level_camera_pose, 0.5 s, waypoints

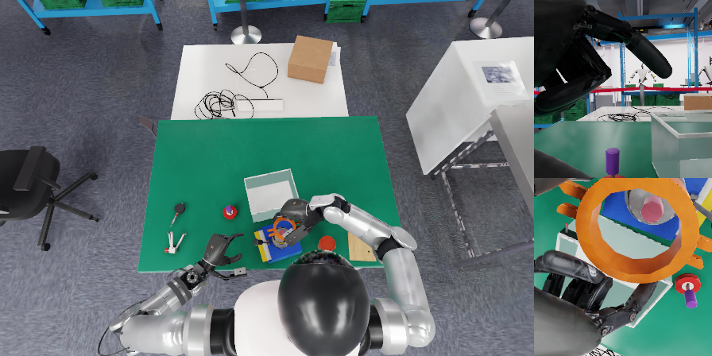R 53 1043 273, -23 90 -36, -82 2 57, 82, tips 36 106 138, 48 172 148, 30 99 79, 7 105 80, -18 110 73. L -125 1094 216, 55 68 48, -9 63 -78, 76, tips 91 -98 124, 94 -156 139, 48 -91 76, 27 -99 79, 11 -103 74. Camera 1287, -2 91 42, 100 2 0
R513761318477590464418502557082t500500500i500500500m500500500r500500500l500500500 L469773304555568548491563422076t500500500i500500500m500500500r500500500l500500500

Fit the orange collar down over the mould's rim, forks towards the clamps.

R511773317478590463416502554038 L469774304555568548491562422082t500499500
